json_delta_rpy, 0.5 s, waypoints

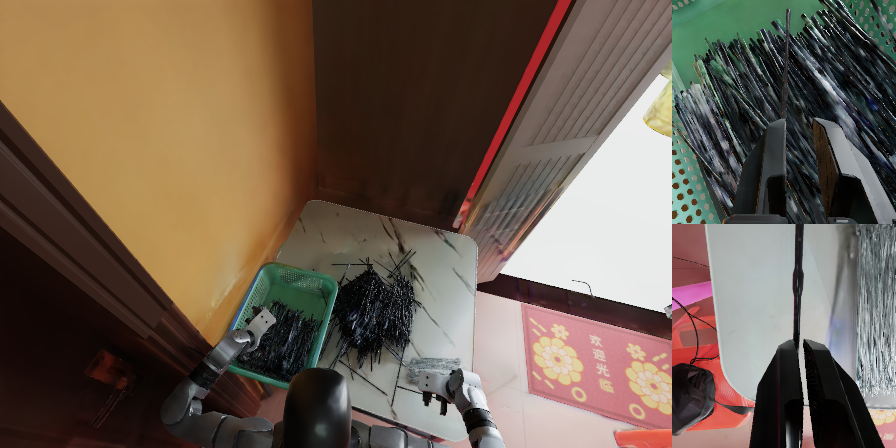R 142 -323 94, 2 13 -99, 97 -24 -2, 3. L 301 176 146, 49 -37 -79, -68 -73 -9, 13. Camera -56 -18 1102, 64 0 -77, 2 -100 1

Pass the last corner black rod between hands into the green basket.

{"right": {"position": {"x": 3.5, "y": 1.1, "z": 3.8}, "rotation": {"roll": 0.2, "pitch": -0.5, "yaw": 0.0}, "grip": 0.00}, "left": {"rotation": {"roll": 0.0, "pitch": 0.1, "yaw": -0.1}, "grip": 0.15}}
